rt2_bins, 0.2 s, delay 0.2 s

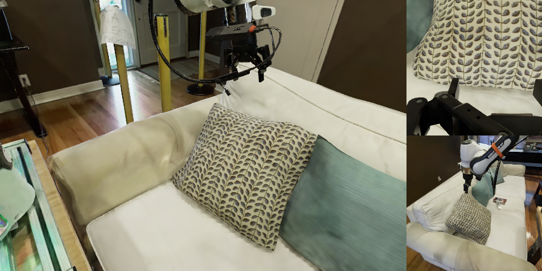R 684 -61 591, 15 -21 -97, -14 96 -23, 89. Camera 115 -486 848, 56 61 -56, 76 -65 5

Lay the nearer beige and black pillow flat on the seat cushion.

0 139 134 117 129 124 127 0
